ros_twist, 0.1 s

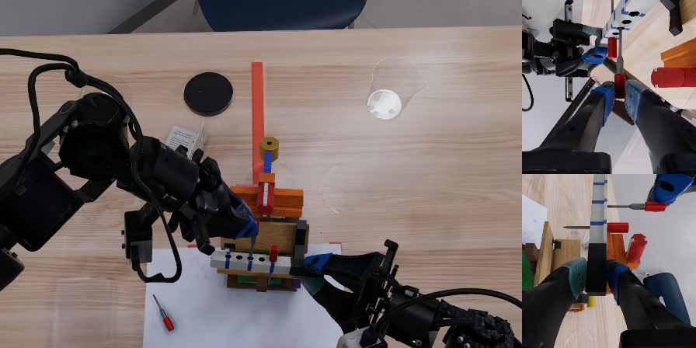R 228 -55 185, 48 85 -21, 59 -13 80, 15. L 270 10 238, -26 -69 -67, 81 22 -54, 8. Camera 125 2 814, 33 -1 -94, -3 -100 0

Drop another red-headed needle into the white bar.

right_twist: {linear: {x: 0.000, y: 0.000, z: 0.000}, angular: {x: 0.00, y: 0.00, z: 0.00}}
right_gripper: {position: 0.000}
left_twist: {linear: {x: -0.020, y: 0.010, z: -0.037}, angular: {x: 0.02, y: -0.01, z: 0.01}}
left_gripper: {position: 0.000}
